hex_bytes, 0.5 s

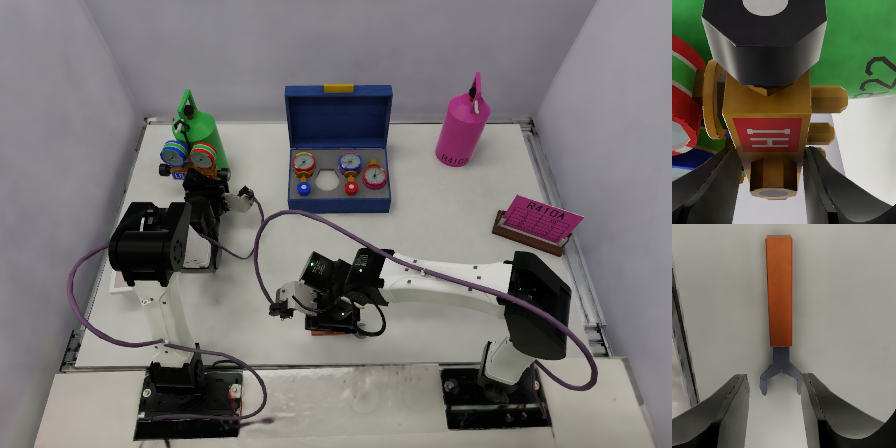R 7 854 289, -33 94 0, -3 -1 100, 27. L -342 849 652, -11 11 99, 1 99 -11, 30. Camera 939, 0 85 52, 100 0 0

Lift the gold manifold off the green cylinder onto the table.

800800800800800800B4B8008008008038027FFFFF
